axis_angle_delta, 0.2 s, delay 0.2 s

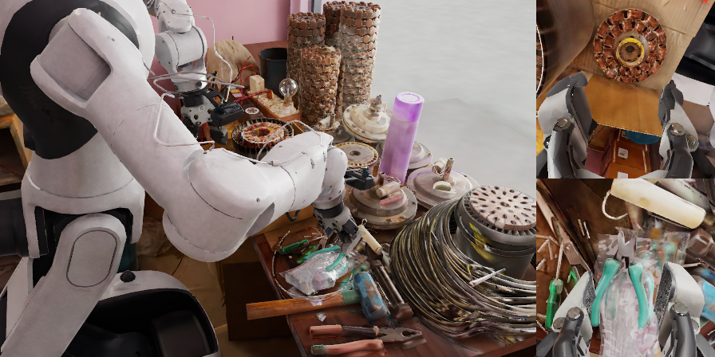R 423 -306 54, 36 4 -93, 34 -94 9, 57. L 233 22 160, 11 -22 -97, -95 -32 -4, 61. Camera -19 -911 720, 33 75 -57, 91 -41 -1

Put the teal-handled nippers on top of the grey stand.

right position: -0.1 0.1 -1.0; rotation: -0.19 0.98 0.04 0.1; gripper: 5.9
left position: 0.0 0.0 0.0; gripper: 6.1
